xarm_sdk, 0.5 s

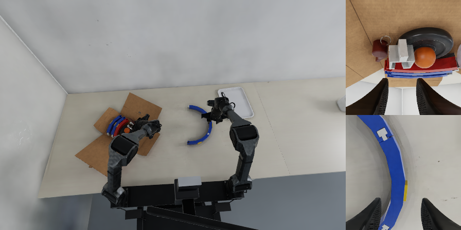R 388 -259 75, 0 1 -100, -9 -100 -1, 45. L 392 230 87, 39 61 -68, -83 56 2, 31. Camera -99 27 1070, 49 -3 -87, -7 -100 0
right.set_servo_cartesian([388.5, -258.6, 74.6, -179.6, 0.3, -5.2])
right.set_gripper_position(382)
left.set_servo_cartesian([391.5, 230.1, 86.9, 178.3, 46.8, -125.2])
left.set_gripper_position(268)

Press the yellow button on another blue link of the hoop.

right.set_servo_cartesian([388.5, -258.6, 74.6, -179.5, 0.2, -5.3])
right.set_gripper_position(390)
left.set_servo_cartesian([392.3, 225.7, 100.2, 179.8, 46.6, -123.7])
left.set_gripper_position(271)
